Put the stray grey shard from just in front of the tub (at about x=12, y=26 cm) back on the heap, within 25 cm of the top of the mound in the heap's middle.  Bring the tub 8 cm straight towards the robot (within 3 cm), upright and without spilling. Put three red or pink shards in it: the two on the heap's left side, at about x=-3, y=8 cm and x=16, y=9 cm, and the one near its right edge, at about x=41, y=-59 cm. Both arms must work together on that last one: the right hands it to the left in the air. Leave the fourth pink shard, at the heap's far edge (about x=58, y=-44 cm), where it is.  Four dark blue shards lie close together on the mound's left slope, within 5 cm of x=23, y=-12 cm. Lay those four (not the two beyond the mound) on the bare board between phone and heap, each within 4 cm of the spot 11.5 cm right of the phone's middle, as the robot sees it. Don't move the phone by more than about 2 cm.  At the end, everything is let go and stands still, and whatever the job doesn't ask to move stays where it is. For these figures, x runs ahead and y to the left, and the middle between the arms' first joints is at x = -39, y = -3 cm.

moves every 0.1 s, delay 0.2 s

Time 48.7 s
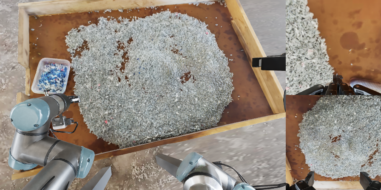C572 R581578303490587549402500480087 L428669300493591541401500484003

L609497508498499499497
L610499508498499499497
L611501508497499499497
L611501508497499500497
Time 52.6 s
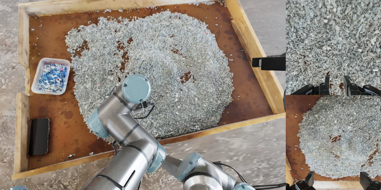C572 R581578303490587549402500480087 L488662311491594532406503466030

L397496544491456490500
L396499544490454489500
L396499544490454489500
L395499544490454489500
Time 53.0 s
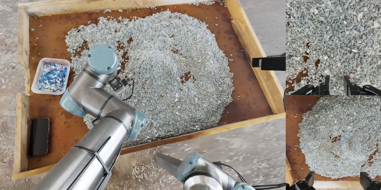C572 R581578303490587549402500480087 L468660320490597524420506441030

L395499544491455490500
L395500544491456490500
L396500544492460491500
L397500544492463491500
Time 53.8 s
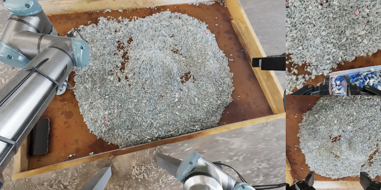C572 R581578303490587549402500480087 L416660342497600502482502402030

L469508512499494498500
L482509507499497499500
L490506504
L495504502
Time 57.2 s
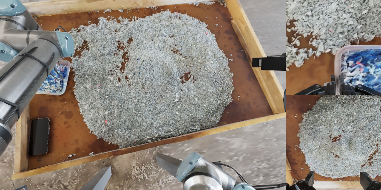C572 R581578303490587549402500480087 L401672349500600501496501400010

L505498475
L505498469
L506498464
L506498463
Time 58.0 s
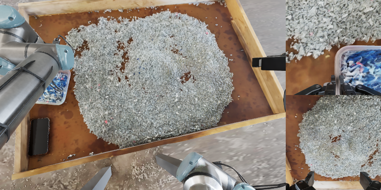C572 R581578303490587549402500480087 L403672337500600500496500400010

L503500482
L502500488
L502500493
L501500496500500500514
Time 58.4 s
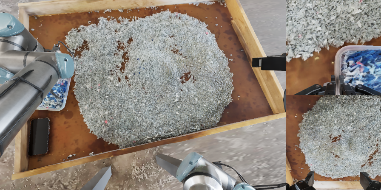C572 R581578303490587549402500480087 L404672330500600500496500400010

L501500498500500500510
L501500499500500500510
L501500499500500500510
L501500499500500500510
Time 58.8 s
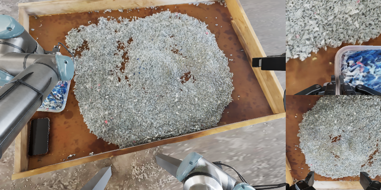C572 R581578303490587549402500480087 L404672329500600500496500400010

hold
hold
hold
hold
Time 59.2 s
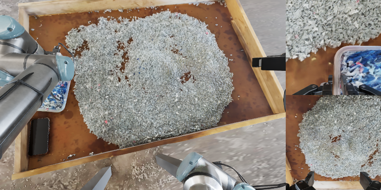C572 R581578303490587549402500480087 L405672329500600500496500400020

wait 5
L500494500
L500488500
L508475499499505500500
L517463498500510500500
L541462495500522500500
L562464492500533500500
L581474489500545500500
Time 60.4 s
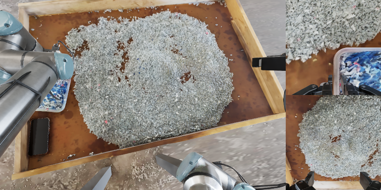C572 R581578303490587549402500480087 L406667329500600500492500400020

L594484486500553501500
L600495484500556501500
L603503484500556501500
L589515486500547500500
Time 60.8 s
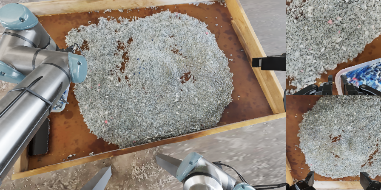C572 R581578303490587549402500480087 L424660327500600500460500408020

L575523488500538500500
L551527491500525500500
L532530494499516500500
L518526496499509500500
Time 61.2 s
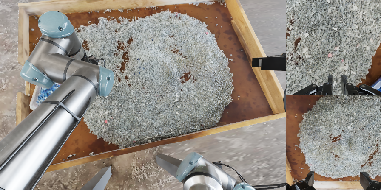C572 R581578303490587549402500480087 L446662324500600501427501432020

L509521498499504500500
L504514499
L502509499
L501506499
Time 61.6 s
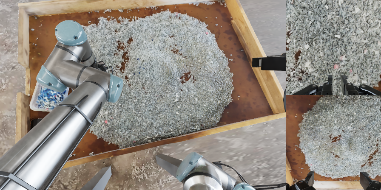C572 R581578303490587549402500480087 L452667323500600500420500439020

L500504499
L500504499
L500503499
L500502499
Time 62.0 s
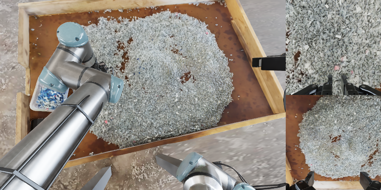C572 R581578303490587549402500480087 L452669323500600500420500440020

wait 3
L501504498
L503507496500498500500
L505511493
L506513491500497500500
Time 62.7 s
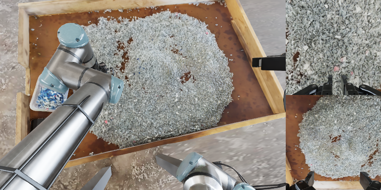C572 R581578303490587549402500480087 L452670323500600500420500440020

L506514491500497500500
L506514492500497500500
L505512494
L504511495
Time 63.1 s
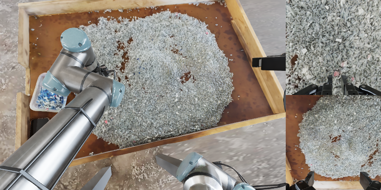C572 R581578303490587549402500480087 L454672321500600500421500438020

L502508497
L501506498
L501504499
L500503500
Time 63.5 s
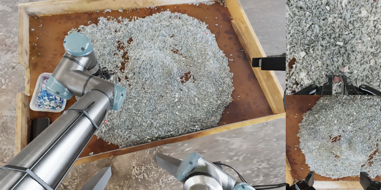C572 R581578303490587549402500480087 L455675320500600500423500437020

L500502500
L500502501
hold
hold
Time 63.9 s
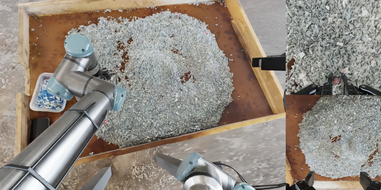C572 R581578303490587549402500480087 L455676320500600500423500437020

hold
hold
hold
hold
hold
L500501500
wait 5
L500501500500499500480
L500501500500499500480
L500501500500500500480
hold
L499501499500500501486
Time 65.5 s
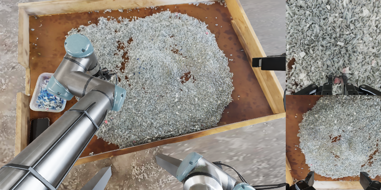C572 R581578303490587549402500480087 L455676320500600500423500436017

L499499499500500501490
L499499499500500501490
L499499499500500500490
hold
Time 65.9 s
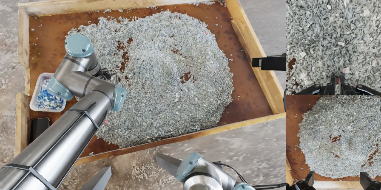C572 R581578303490587549402500480087 L455676320500600500423500436010

hold
L499492499
L499485500
L492468496500496500490
L486453494500493500490
L465449482500486500490
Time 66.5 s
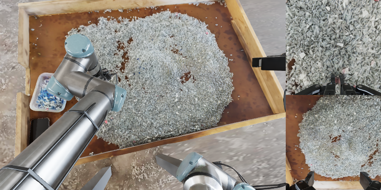C572 R581578303490587549402500480087 L455675319500600500423500436010

L446450471500479500490
L427462460500473500490
L413475452500468500490
L406486448500467500490
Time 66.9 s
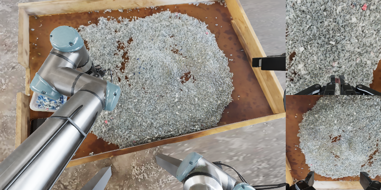C572 R581578303490587549402500480087 L450666317500600500428500431010

L402494445500466500490
L411503450500471500490
L420509455501476500490
L443516467501484500490
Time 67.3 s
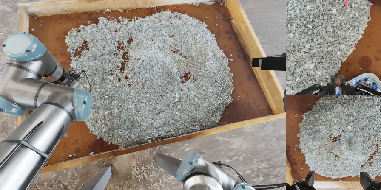C572 R581578303490587549402500480087 L427660304500600499451500413010

L462520478501490500490
L478518487501494500490
L488515494500497500490
L494511497500498500514
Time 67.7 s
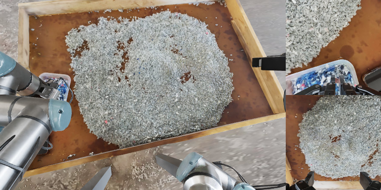C572 R581578303490587549402500480087 L412664295500600500465500406010

L497507498500499500512
L498503499500499500512
L498501499500500500512
L499500500500500500511
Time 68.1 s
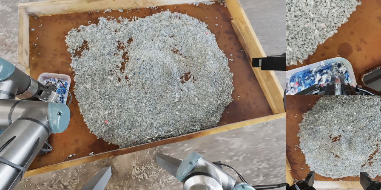C572 R581578303490587549402500480087 L410667293500600500467500406011

hold
hold
hold
L499493500
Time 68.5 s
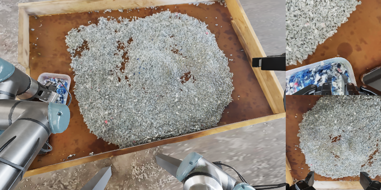C572 R581578303490587549402500480087 L410667293500600500467500406022

L499485500
L512478495500496500500
L525472491500493500500
L551475481500485500500
L572479472501478500500
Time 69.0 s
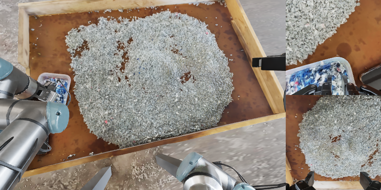C572 R581578303490587549402500480087 L410664293500600500468500405022

L589487464500470500500
L599492460500464500500
L604498457500462500500
L607503456500461501500
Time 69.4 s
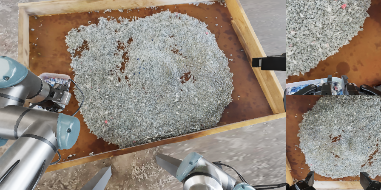C572 R581578303490587549402500480087 L426659287500600500484500401022

L595513460500466501500
L583522465500471500500
L559527475501480500500
L538530484501487500500
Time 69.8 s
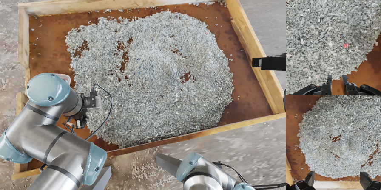C572 R581578303490587549402500480087 L451660278500600499515499401022

L521526490500493500500
L510521495500496500500
L505513498
L502508499
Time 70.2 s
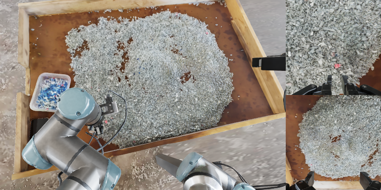C572 R581578303490587549402500480087 L462667273500600500528500404022

L501504499
L501502500
hold
hold
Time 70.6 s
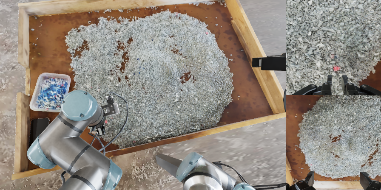C572 R581578303490587549402500480087 L463669273500600500529500404022

hold
L502503500500501500500
L503507501500502500500
L505511501500504500500
L505515501500504500500
L505516501500504500500
L505516501500504500500
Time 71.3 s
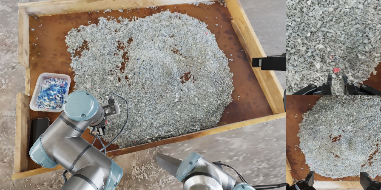C572 R581578303490587549402500480087 L463670273500600500528500404022

L504513500500503500500
L503511500
L502508500
L501506500
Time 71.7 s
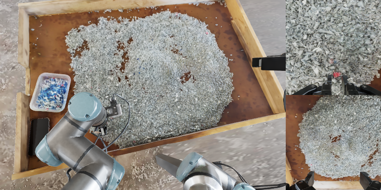C572 R581578303490587549402500480087 L465674273500600500525500403022

L501505500
L500504500
L500503500
hold
